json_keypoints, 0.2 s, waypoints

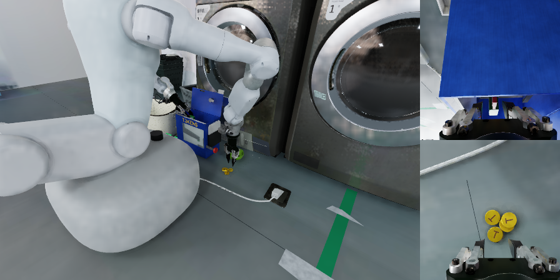R 397 -226 57, 1 1 -100, 26 97 1, 36. L 447 118 221, 0 -85 -53, 100 0 0, 29. Camera -395 -740 728, 67 56 -49, 64 -77 0
{"right": {"points": [396.1, -227.1, 176.6, 389.6, -253.2, 56.4, 404.0, -199.4, 56.8]}, "left": {"points": [446.7, 219.6, 285.3, 471.8, 118.1, 221.4, 422.5, 117.9, 221.4]}}

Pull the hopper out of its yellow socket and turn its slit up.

{"right": {"points": [399.4, -227.9, 175.6, 391.7, -254.3, 55.5, 406.8, -200.4, 55.7]}, "left": {"points": [446.9, 219.4, 285.2, 472.2, 118.0, 221.3, 422.5, 117.8, 221.3]}}
